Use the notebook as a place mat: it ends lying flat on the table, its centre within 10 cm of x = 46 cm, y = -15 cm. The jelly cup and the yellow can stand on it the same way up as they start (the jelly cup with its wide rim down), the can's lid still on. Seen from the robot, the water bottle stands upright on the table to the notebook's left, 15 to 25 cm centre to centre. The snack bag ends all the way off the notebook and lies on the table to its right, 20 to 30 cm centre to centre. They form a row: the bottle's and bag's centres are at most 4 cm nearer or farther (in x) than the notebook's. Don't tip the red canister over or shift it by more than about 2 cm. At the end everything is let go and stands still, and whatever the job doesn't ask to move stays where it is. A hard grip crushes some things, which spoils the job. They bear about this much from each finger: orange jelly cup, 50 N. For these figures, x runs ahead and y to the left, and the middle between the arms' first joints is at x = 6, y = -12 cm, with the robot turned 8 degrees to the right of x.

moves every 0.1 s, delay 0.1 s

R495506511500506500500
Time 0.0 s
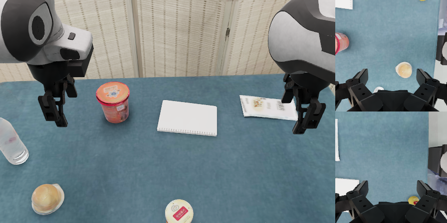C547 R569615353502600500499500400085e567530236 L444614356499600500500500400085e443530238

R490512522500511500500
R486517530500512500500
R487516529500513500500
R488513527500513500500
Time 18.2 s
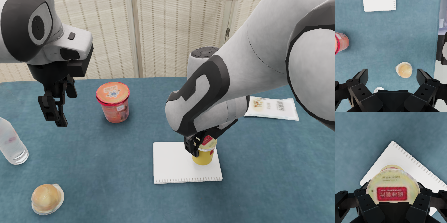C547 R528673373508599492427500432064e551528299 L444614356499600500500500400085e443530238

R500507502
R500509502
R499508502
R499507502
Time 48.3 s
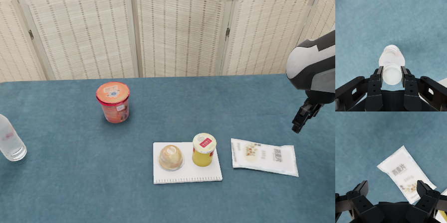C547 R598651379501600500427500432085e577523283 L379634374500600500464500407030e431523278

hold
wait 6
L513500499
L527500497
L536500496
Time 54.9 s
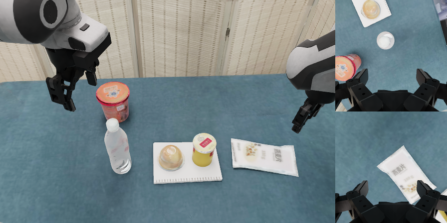C547 R598651379501600500427500432085e577523283 L451612366500600500464500407085e432526249

L501502500
L498498500
hold
hold
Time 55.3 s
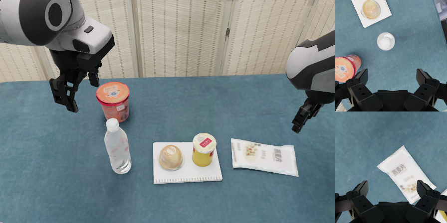C547 R598651379501600500427500432085e577523283 L452613366499600500464500407085e433526249

hold
hold
hold
hold
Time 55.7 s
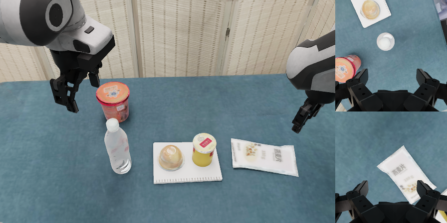C547 R598651379501600500427500432085e577523283 L452613366499600500464500407085e433526249

hold
hold
hold
hold
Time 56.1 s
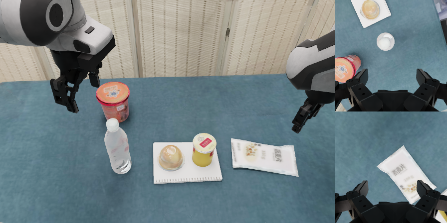C547 R598651379501600500427500432085e577523283 L452613366499600500464500407085e433526249

hold
hold
hold
hold
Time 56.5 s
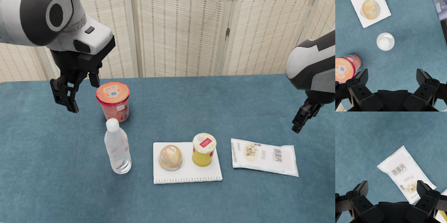C547 R598651379501600500427500432085e577523283 L452613366499600500464500407085e433526249

done
